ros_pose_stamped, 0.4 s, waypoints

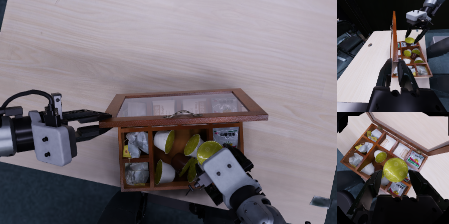R 222 -43 117, 39 45 -80, 76 -65 0, 58. L 244 152 221, 34 -82 -46, -94 -25 -25, 11. Camera 279 60 738, 1 0 -100, 25 -97 0
right_pose: {position: {x: 0.2218, y: -0.0432, z: 0.1169}, orientation: {x: -0.863, y: -0.396, z: -0.286, w: 0.132}}
right_gripper: {position: 0.0577}
left_pose: {position: {x: 0.2435, y: 0.1518, z: 0.2211}, orientation: {x: 0.638, y: -0.569, z: 0.467, w: 0.224}}
left_gripper: {position: 0.0112}

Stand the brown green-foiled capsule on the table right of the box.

right_pose: {position: {x: 0.3070, y: -0.1735, z: 0.0978}, orientation: {x: -0.945, y: -0.176, z: -0.266, w: 0.066}}
right_gripper: {position: 0.0512}
left_pose: {position: {x: 0.2434, y: 0.1517, z: 0.2210}, orientation: {x: 0.638, y: -0.570, z: 0.467, w: 0.224}}
left_gripper: {position: 0.0051}
